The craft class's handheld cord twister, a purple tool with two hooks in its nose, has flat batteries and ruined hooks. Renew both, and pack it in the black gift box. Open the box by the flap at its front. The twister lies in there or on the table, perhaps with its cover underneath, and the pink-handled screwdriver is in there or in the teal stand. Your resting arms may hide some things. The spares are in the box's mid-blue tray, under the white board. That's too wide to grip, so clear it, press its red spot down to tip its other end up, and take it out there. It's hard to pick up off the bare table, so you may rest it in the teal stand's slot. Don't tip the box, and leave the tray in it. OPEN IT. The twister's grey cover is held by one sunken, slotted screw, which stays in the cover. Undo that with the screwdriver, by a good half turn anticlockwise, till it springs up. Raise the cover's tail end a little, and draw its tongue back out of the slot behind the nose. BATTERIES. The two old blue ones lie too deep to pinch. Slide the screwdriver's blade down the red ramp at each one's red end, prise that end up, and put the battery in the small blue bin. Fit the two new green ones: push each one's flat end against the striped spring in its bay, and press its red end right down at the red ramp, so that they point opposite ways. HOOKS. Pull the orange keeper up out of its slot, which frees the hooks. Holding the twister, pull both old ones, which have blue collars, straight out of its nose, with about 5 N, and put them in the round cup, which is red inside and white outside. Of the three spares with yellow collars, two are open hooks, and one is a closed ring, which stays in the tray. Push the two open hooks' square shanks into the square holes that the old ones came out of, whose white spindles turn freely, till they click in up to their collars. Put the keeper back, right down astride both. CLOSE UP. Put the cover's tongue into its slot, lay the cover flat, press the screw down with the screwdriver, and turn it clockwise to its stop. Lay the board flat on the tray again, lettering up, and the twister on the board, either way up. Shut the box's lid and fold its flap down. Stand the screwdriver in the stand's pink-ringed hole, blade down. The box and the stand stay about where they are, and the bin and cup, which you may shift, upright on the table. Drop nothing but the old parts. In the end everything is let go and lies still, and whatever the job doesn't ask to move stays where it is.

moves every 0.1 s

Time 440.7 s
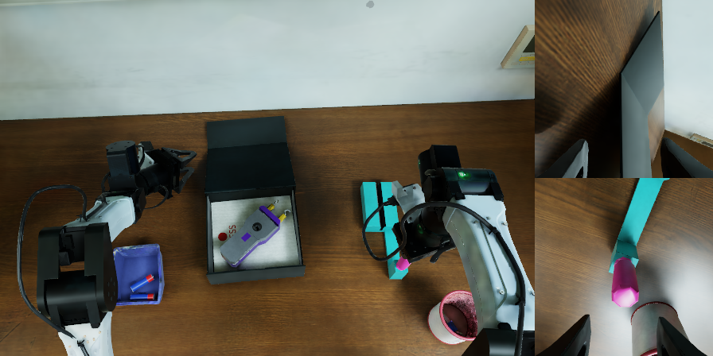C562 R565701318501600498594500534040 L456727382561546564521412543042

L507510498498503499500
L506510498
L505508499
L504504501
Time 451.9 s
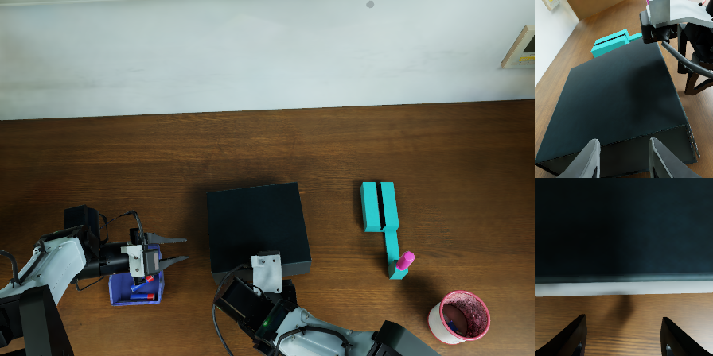C562 R499730310500582558599492510045 L461703320593527524512540409028

R487450463499497507505
R485458472499497509500
R480472484499498511500
R481486490498498509500
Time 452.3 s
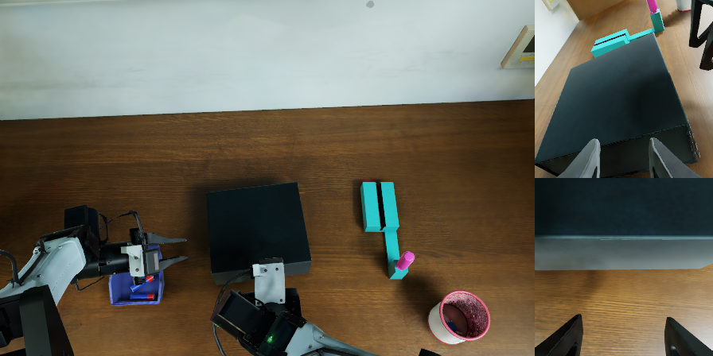C562 R500720304500581559599492510050 L461703320593527524512540409028

R481490489497497507500
R481490489497496507500
R481490489496496507500
R483491491497496507500
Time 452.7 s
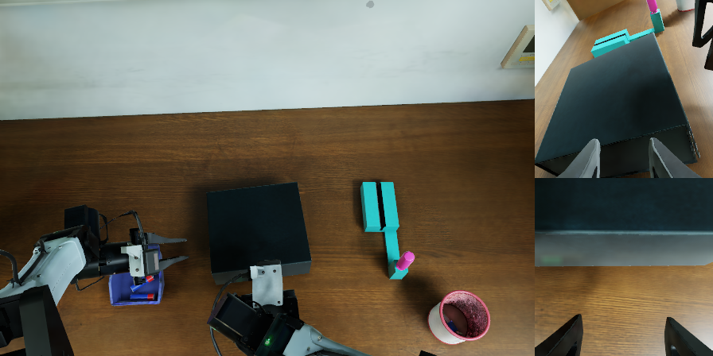C562 R499720303499581559599493511050 L461703320593527524512540409028

R487492494497497506500
R492496495498498504500
R495499497
R498500498
